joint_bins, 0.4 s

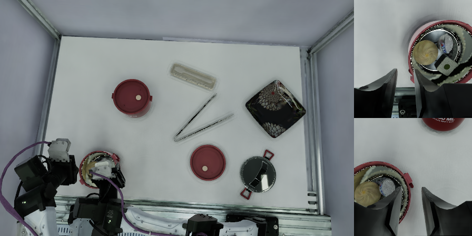R joints 83 140 125 -42 56 52, 193 234 123, 87 19 -46, 22 -97 1, 33. L joints 31 53 42 -55 15 28, 174 379 121, 49 -2 -87, 0 -100 2, 27. Camera 197 -1 1009, 21 1 -98, 6 -100 0

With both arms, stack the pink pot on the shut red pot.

129 139 142 125 131 131 90 127 128 128 128 128 127 80
